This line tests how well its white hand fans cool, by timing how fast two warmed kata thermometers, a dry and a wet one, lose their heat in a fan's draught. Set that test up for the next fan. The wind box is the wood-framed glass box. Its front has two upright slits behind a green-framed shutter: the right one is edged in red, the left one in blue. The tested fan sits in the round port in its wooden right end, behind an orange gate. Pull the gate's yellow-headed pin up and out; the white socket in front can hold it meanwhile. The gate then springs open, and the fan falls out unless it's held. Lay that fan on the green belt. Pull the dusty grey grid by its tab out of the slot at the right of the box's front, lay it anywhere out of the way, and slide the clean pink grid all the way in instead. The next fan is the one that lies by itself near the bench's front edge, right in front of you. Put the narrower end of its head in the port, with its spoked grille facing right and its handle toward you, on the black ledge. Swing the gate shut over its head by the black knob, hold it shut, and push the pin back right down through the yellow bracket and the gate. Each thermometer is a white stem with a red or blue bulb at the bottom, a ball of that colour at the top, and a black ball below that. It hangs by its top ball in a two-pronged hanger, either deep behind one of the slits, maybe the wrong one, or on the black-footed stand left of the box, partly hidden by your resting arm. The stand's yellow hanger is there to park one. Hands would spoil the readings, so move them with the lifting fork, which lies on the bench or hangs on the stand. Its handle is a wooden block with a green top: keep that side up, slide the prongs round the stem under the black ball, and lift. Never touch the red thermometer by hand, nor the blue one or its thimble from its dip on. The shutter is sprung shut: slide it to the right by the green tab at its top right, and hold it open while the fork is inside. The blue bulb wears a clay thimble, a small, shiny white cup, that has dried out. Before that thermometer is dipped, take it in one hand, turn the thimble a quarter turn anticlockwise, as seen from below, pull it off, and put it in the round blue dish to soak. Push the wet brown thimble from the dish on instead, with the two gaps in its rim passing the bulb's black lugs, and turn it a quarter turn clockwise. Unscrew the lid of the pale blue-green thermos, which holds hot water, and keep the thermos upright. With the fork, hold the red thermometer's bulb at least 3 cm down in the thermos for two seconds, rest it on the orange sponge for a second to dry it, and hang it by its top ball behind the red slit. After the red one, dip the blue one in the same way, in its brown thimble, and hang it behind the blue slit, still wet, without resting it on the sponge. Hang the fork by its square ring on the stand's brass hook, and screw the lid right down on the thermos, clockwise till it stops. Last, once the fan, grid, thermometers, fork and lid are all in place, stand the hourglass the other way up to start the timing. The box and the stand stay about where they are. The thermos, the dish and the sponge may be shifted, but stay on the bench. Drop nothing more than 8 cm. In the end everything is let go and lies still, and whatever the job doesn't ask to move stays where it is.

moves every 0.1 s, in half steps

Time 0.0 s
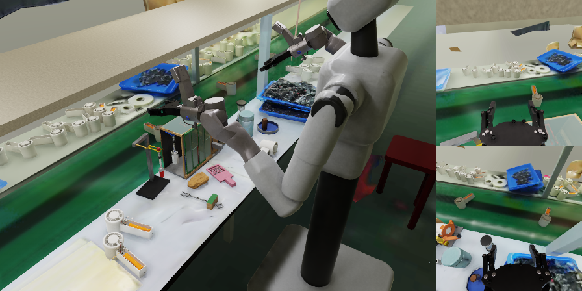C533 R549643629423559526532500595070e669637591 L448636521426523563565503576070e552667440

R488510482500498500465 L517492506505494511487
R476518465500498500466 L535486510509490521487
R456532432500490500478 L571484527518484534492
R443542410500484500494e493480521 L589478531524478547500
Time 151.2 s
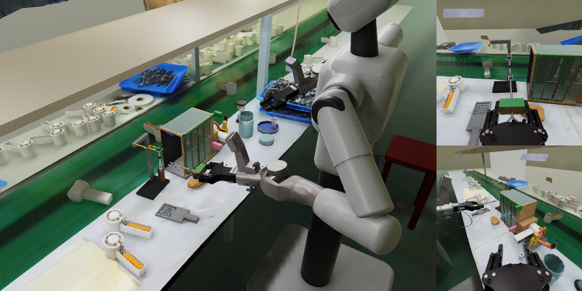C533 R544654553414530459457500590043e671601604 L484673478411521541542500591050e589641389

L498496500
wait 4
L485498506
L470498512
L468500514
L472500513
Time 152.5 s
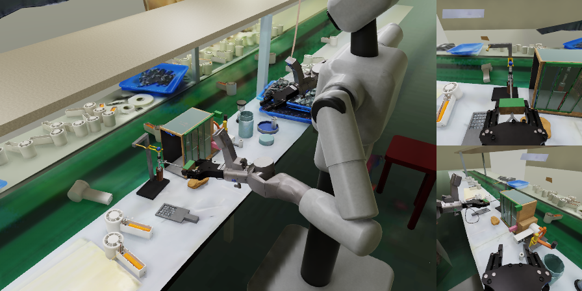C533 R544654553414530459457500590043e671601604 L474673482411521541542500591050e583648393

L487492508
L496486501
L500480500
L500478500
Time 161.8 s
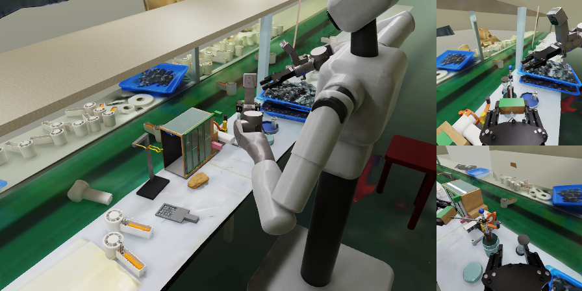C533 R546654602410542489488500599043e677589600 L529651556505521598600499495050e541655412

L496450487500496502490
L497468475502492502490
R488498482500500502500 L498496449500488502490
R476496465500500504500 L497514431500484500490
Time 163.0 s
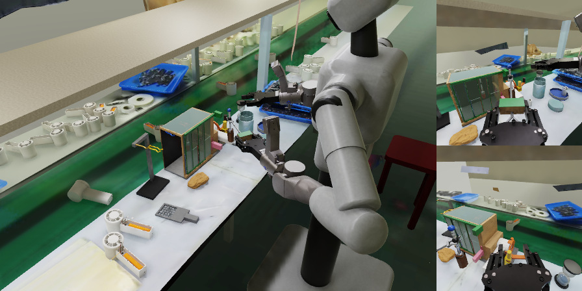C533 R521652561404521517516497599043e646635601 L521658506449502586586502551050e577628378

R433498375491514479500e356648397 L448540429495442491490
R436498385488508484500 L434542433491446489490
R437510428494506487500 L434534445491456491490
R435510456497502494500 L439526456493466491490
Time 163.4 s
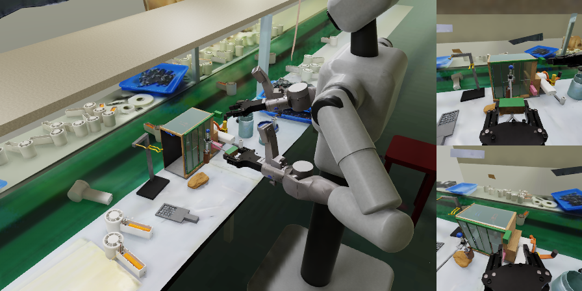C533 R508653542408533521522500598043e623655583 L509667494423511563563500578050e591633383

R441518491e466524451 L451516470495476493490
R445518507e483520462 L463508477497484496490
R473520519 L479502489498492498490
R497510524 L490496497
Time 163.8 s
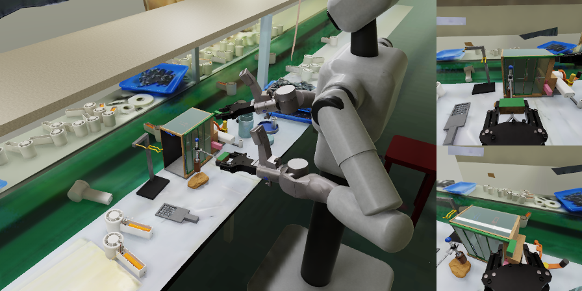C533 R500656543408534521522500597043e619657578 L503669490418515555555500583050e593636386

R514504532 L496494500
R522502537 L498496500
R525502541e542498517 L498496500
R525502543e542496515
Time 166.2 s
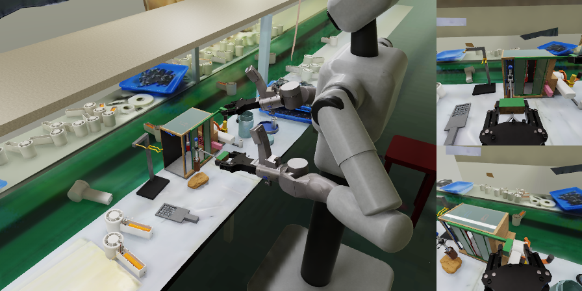C533 R505656551408534521522500597044e627656583 L503668490417515555555500583050e593636386

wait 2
L489498509
L478496517
L460492529499500496490
L447494536497500494490
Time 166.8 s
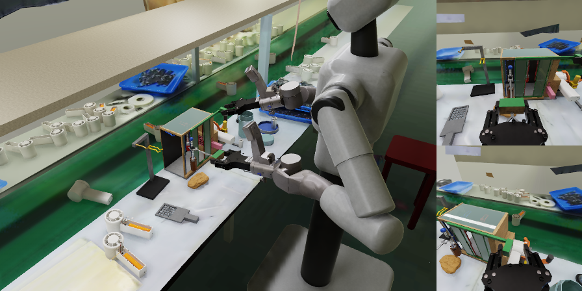C533 R505656551408534521523500597044e627656583 L497669494418519554555500583050e590642389

L441484539
L439486537500500500490
L452494528
L461494521
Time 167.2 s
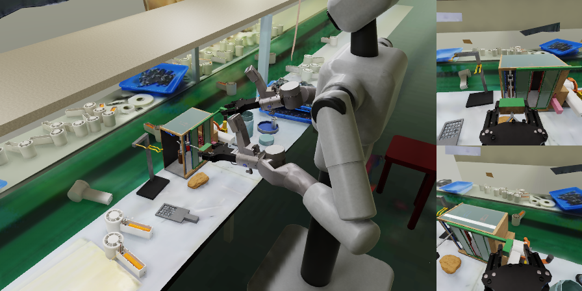C533 R505656551408534521523500597044e627656583 L487667501418519554555500583050e583651396

L470500516
L476500515
L478500515
L478502515
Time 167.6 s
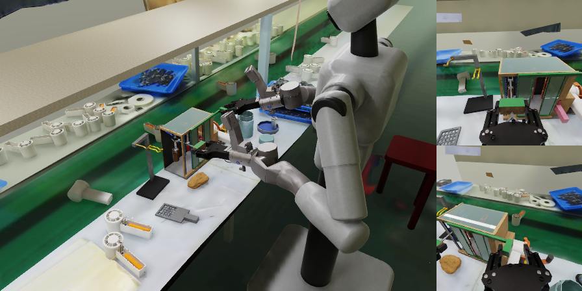C533 R505656551408534521523500597044e627656583 L483667503418519554555500583050e580654400

L487514508
L496524503
L502532502
L502532502
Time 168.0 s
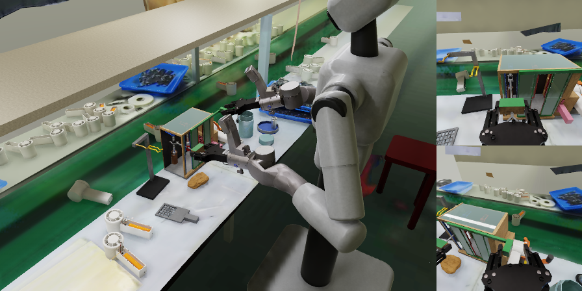C533 R505656551408534521523500597044e627656583 L481671504418519554555500583050e579655401

L502520500
R500500500500500500495 L500510500
L502504500
L502504500
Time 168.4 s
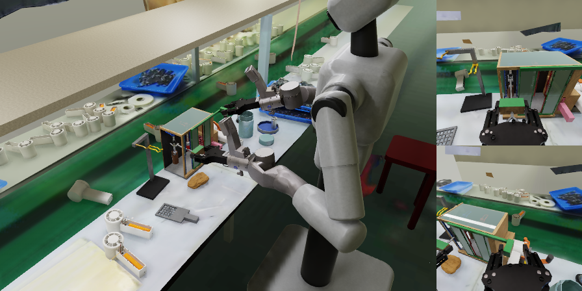C533 R505656551408534521523500597041e627656583 L481672504418519554555500583050e579655401

L500504500
L500504500
L502504500
L502504500
L500504500
L500504500
L502504500
L502504500
L500504500
L515504492
L531504482
L546506471
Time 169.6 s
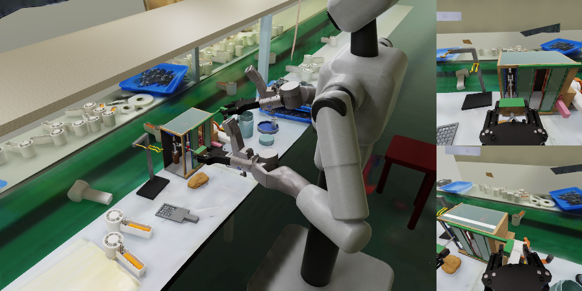C533 R505656551408534521523500597041e627656583 L485672502418518554555500583050e582653398

L555506465
L566508456
L575508449
L568510456
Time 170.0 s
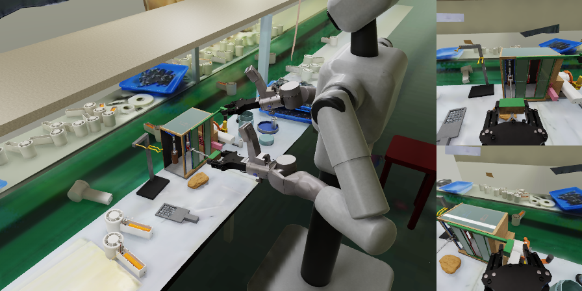C533 R505656551408534521523500597041e627656583 L496671495418518554555500583050e589644391

L557510463
R492500487 L528510473490506501490
R481500473 L505512478479514505490
R475500461 L489510472466524514490
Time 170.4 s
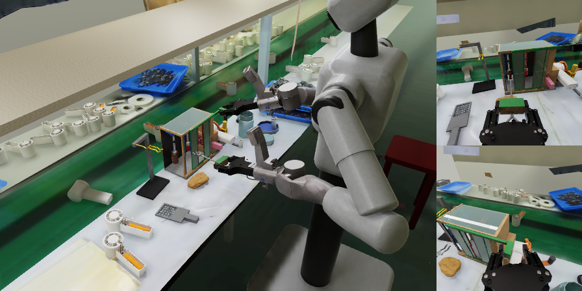C533 R503656550409534523524500597040e624657580 L502673489421521558561510579050e588632383

R474500452 L486514464457532519490
R483498456e477518461 L481512455449538520490
R491496463e486516464 L478512449445540521490
R514496471 L474504450444538525490e463412473
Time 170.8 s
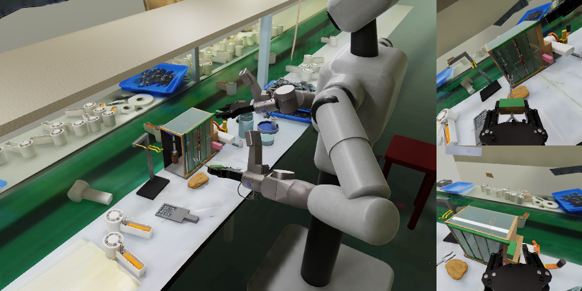C533 R500656544409534523524499597040e620659575 L498674481435532568574544550050e575615374

R533488478 L470504452442534527490e496438485
R543484479 L455492458447524538490
R545484479 L445476469452518548490
R526492483e525514477 L429454485447526538490e490496499
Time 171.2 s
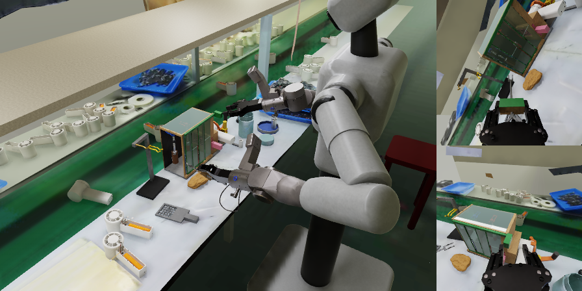C533 R507653542409534523524499597040e624661574 L489672474438542566564576511050e572607372

R510498485e517516474 L414434495442534527490e478506501
R503504488 L407412504442532529490
R501500488 L422422514436528526490
R501498488 L443446517441532523490e410498513
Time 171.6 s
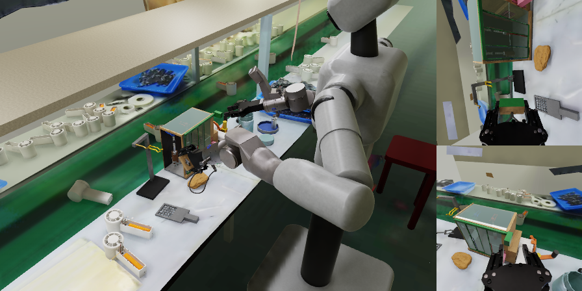C533 R508653542409534523524499597040e626662571 L475660475445561556548579461050e560606373

R501498490 L456462517447538522490e419498516
R501498490e506508483 L455482502450544514490
R499498490e507510479 L458490499451550508490
R501500488 L457496491451548506490
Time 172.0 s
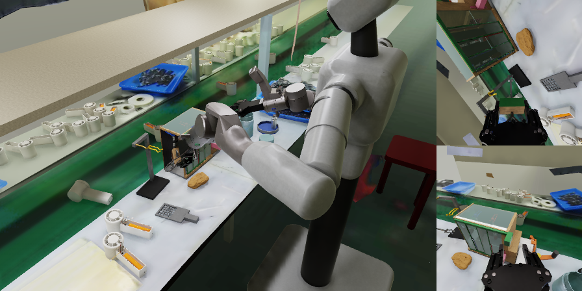C533 R508653542409534523524499597040e627663569 L468658476458577547520559422050e544603378

R501498490 L461500491451548504490
R501498490 L465502494451550502490
R501498490 L463502493449550502490
R501498490 L463502493451548502490
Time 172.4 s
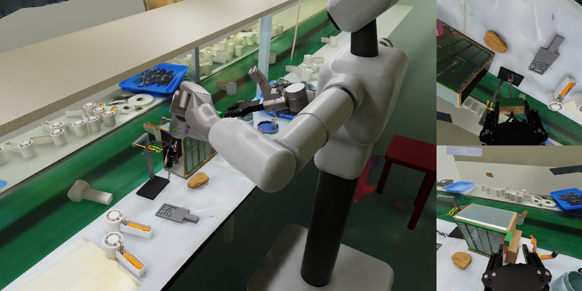C533 R508653542409534523524499597040e627663568 L462660474472591529486526405050e527595387

R501496490 L464504496453548502490
R501496490e504506484 L460504501461538503490
R499498490e504506482 L455502506468530502490
R501500488 L454504510480516500490e460466560
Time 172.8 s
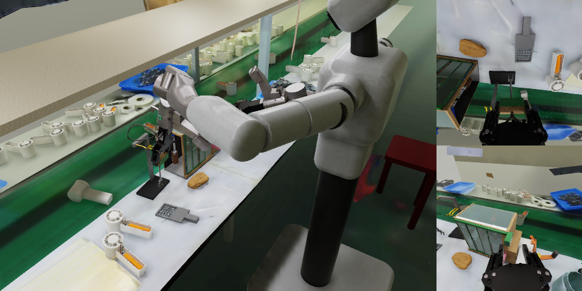C533 R508653542409534523524499597040e628664567 L454660475476596512460501408050e515588400

R501498490 L454504516492506499490e469472551
R501498490 L469500506
R499498490 L488498499
R499498490
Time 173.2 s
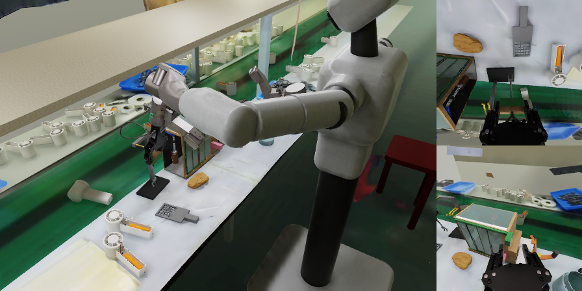C533 R508653541409534523524499597040e628664567 L449660476476597510459499409050e512585406

R501498490
R501498490
R501498490
R501498492
R501498490
R501500492
R501500492
R499498494
R499498494
R501498492
R501498492
R499498494
R499498494
R501500494 L495500505502500502490
R501498492 L489500511
R501498494 L484502512
R499498494 L483502510502500502490
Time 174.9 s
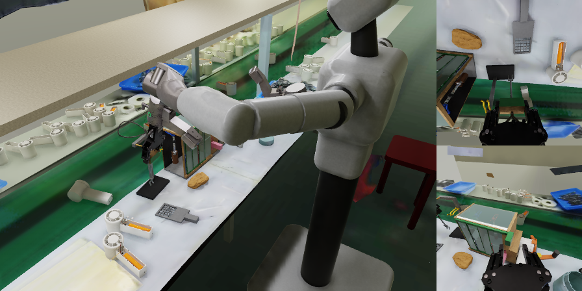C533 R508653541409534522524499597040e628664567 L447660477475596510459499409050e511585407

R499498494 L485504508
R501500494 L489506509
R501500494 L489508509
R501500494 L487508506
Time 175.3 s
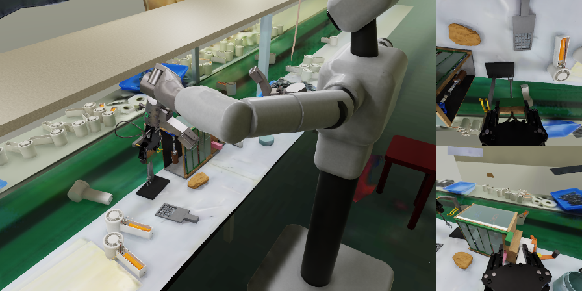C533 R508653541409534522524499597040e628664567 L444661479475596511459499409050e510585409

R499498494 L492506503
R499498494
R501500494
R501500494
R501498494
R501500494
R501500494
R500500496
R500500496
R501498494
R501498494
R499498494
R499500496
R500500496
R500500496
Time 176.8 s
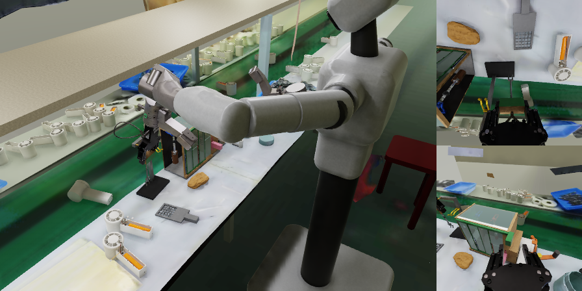C533 R508653541409534522523500597040e629664567 L444662479475596511459500409050e509585410

R513510496501492492530 L500500500500500500521
R525522495502484484530 L500500500500500500521
R542536503505472472519 L500500500500500500518
R556548507506464465500
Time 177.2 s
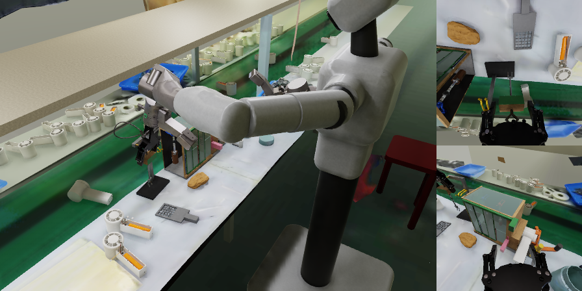C533 R515660540413549508506495600069e632661574 L444662479475596511459500409069e510585409

R566550522509462459500 L521500491
R571556527510458453500 L543500481
R571558545512462451500e504410615 L558498475502498500500
R571560559512464451500e490362642 L564498474506494501500
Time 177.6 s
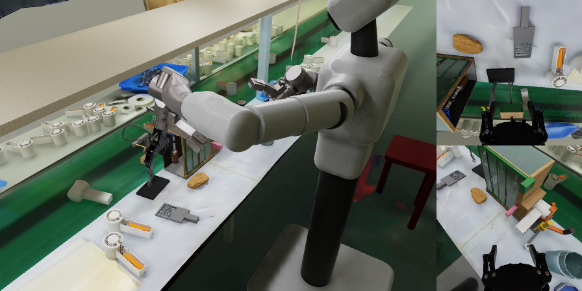C533 R531674543437576486473495596069e636648591 L452662475474596511460500408069e514587402

R568562581516468452500 L550494484518484500500
R567562595518474452500 L535492496529474498500
R561558590513480461500e500378561 L528490501538460499500
R553550589509486473500 L528486505546452500500
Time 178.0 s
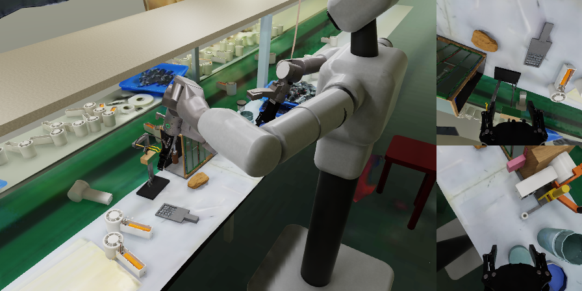C533 R543686556464592483455499589069e635623609 L458661474471593524478518404069e522592391

R544538566504492486500 L532486506551450498500
R532526546500496498500 L532488506553448497500
R519514523 L535490506553448497500
R509506507e503478506 L538494505551450496500
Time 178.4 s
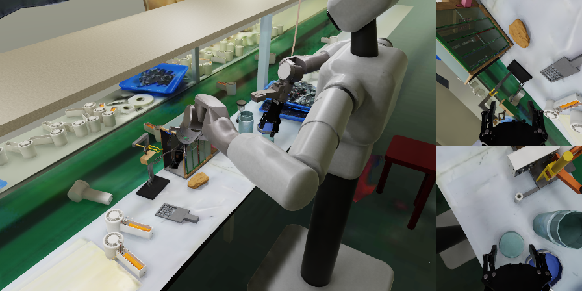C533 R550691566470594483451500587069e641615611 L464657476456577546518558420069e541602379

Re493480505 L543496507553452497500
L549498508555452497500e598558476
L564506516557476493500e609562483
L573506529562498492500
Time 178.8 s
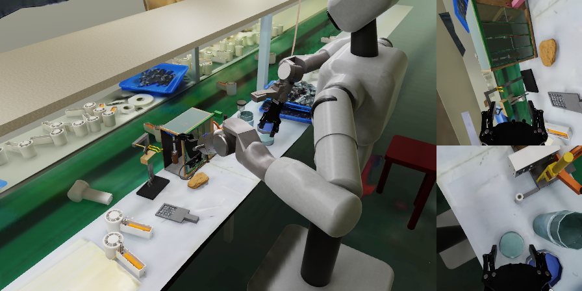C533 R550691566470594483451500587069e640613612 L474655480445555563534583457069e560612374

L586524541551510494500
Re496484503 L602538557542520501500
Re493482505 L609546576540516487500
L602552585536508468500
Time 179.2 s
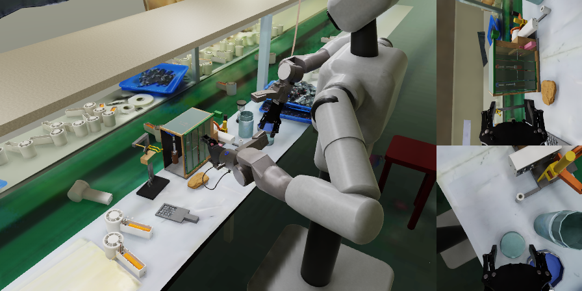C533 R550692566470594483451500587069e640611612 L491660490453535581534592480069e569616374

L596542599533504464500e466548518
L596538603531502462500e478574530
L594530604529494459500
L592530604525488459500
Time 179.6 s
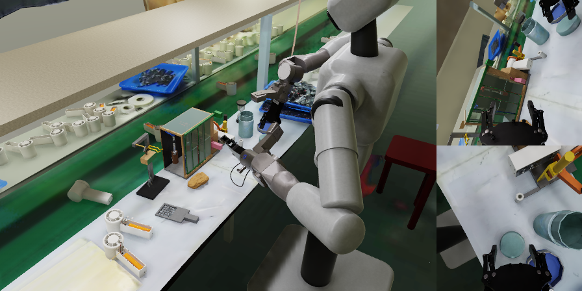C533 R550691566470594483451500587069e639610613 L512670512460528587560580502069e566632381

Re494482503 L595526609518486456500
Re494480503 L593528610512484453500
L588524616506488448500
L582530619503494442500
